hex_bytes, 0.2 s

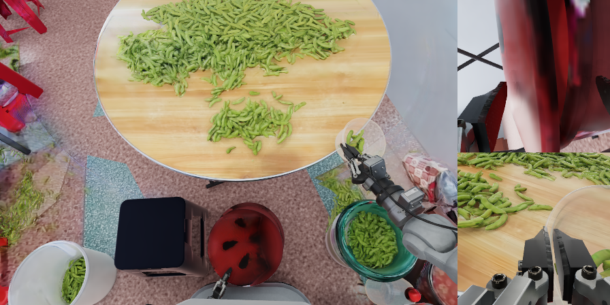R 278 758 330, -38 29 88, 89 -12 43, 8. L -79 1290 -3, 48 33 81, -10 94 -32, 64. Camera 880, -6 92 39, 100 6 0

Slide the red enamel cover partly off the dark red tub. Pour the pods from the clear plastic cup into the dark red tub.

79575F6C7826830844FFF7FC76B7C38A17EF7F77C9
